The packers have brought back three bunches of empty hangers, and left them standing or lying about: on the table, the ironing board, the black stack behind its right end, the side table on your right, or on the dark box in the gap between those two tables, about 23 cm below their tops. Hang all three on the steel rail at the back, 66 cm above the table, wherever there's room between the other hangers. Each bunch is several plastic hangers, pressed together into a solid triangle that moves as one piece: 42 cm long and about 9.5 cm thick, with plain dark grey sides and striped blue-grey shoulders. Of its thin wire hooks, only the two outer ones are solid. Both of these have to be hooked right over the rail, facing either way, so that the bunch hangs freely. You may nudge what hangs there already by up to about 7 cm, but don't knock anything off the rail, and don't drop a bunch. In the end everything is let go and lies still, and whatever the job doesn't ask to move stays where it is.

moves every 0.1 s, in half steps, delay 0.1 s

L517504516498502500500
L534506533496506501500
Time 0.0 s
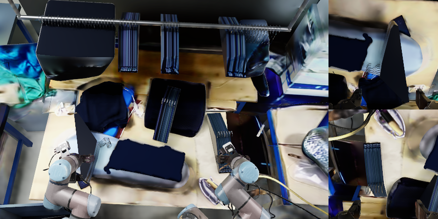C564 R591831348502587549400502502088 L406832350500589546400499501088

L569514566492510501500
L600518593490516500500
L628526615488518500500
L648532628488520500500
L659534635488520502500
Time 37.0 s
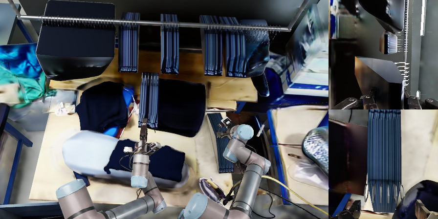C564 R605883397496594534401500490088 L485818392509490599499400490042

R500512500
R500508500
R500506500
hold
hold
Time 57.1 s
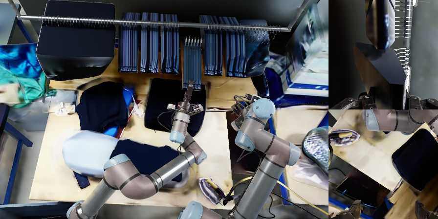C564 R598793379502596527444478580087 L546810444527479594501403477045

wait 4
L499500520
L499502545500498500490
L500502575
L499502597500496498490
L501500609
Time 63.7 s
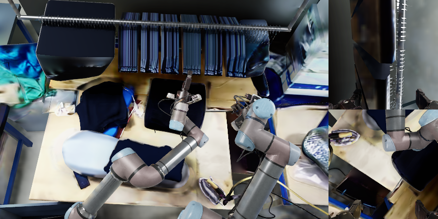C564 R597793379502596527444478580087 L544809455525462589500408461088

L469550369
L471546381
L478534414
L485524446
L493514469
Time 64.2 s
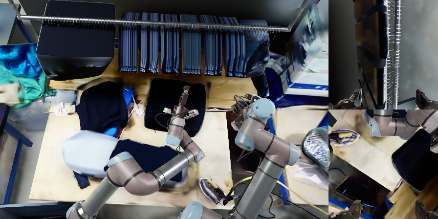C564 R597793379502596527444478580087 L540815439525462589500408461088

L497508484
L499506492
L499504496
L502504498
hold
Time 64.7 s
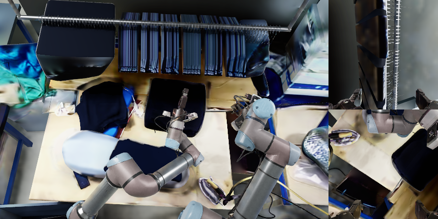C564 R597793379502596527444478580087 L540815438525462589500408461088

hold
hold
hold
hold
hold
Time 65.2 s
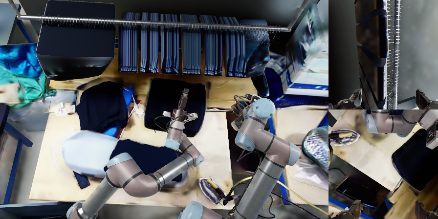C564 R597793379502596527444478580087 L540815438525462589501408461088

hold
hold
hold
hold
hold
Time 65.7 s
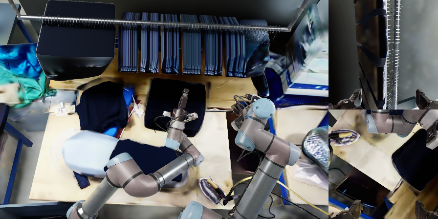C564 R597793379502596527444478580087 L540815438525462589500408461088

hold
hold
hold
hold
hold
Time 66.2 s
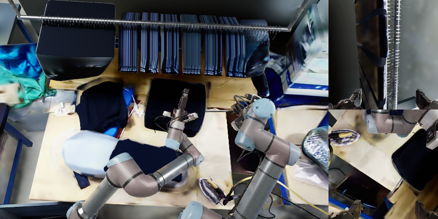C564 R597793379502596527444478580087 L540815438525462589501408461088

done
